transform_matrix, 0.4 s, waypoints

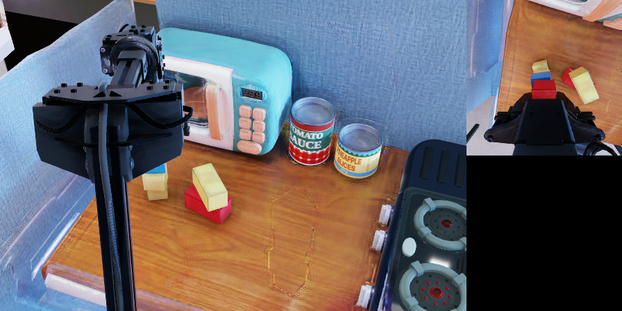R 348 178 109, 1 0 -100, 31 -95 0, 29. Camera -166 -163 672, 66 29 -69, 40 -92 0
matrix: 0.952 0.307 0.006 0.348 0.307 -0.952 0.000 0.178 0.006 0.002 -1.000 0.109; gripper: 0.029

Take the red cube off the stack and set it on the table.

matrix: 0.927 0.375 0.007 0.325 0.375 -0.927 0.003 0.167 0.008 -0.001 -1.000 0.127; gripper: 0.000
